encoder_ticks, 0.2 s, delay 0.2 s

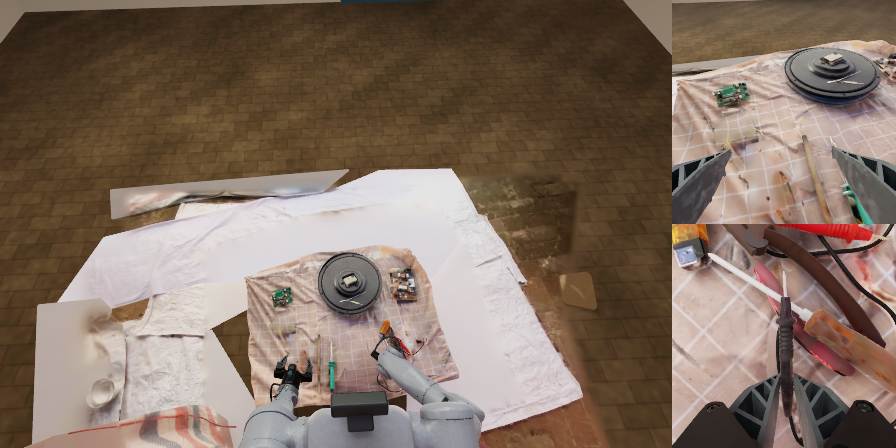R joints -88 -64 37 -72 102 3 -52, 222 -164 29, 8 -6 -100, -64 -77 0, 9. L joints 133 -52 -67 -106 -27 -3 21, 238 196 196, 78 -12 -62, -15 -99 0, 83. Camera 58 39 1578, 49 -1 -87, -4 -100 -1
1045,1321,2466,1232,3212,2078,1455,9,3567,1451,1286,845,1745,2014,2289,83

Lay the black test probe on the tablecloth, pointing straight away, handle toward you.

1100,1394,2408,1176,3185,2312,1471,0,3567,1451,1286,845,1745,2014,2289,83
